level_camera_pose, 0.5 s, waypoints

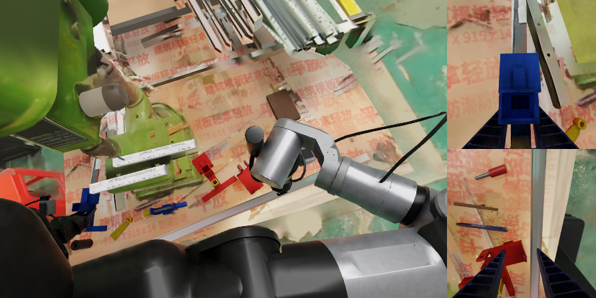R 70 720 122, 10 99 3, 37 -1 -93, 49. L -556 791 38, 13 76 63, 98 -20 4, 33. Camera 843, -11 95 29, 99 11 0
R517680280510599503537499407049 L361698260513576563598480504033

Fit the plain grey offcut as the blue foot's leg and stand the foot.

R518680281511599503537499407050 L358698261506577563599486509000
